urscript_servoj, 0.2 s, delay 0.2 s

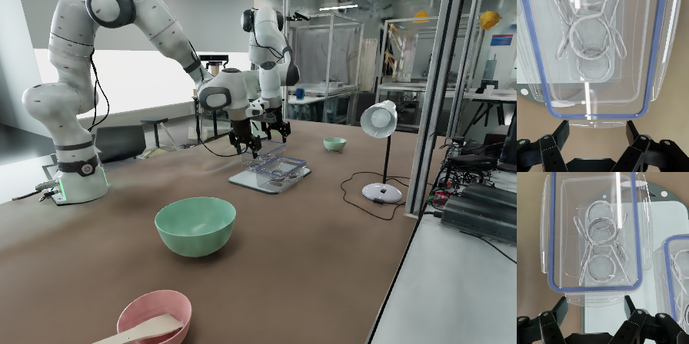R joints 28 22 25 -126 4 157 -42, 350 -26 89, -2 27 -96, 100 0 -2, 79. L joints -38 11 -10 -131 15 130 33, 349 203 102, -2 25 -97, -100 0 2, 79. Camera 1078 -961 465, -55 76 -36, 81 58 -1
servoj([0.4884, 0.3879, 0.4296, -2.1926, 0.0638, 2.7440, -0.7383]) # right
rq_move(26) # right
servoj([-0.6624, 0.2000, -0.1701, -2.2858, 0.2587, 2.2602, 0.5691]) # left
rq_move(26) # left

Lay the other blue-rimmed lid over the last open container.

servoj([0.4862, 0.3960, 0.4192, -2.2067, 0.0532, 2.7788, -0.7476]) # right
rq_move(142) # right
servoj([-0.6718, 0.2324, -0.1695, -2.2758, 0.2898, 2.2866, 0.5348]) # left
rq_move(141) # left
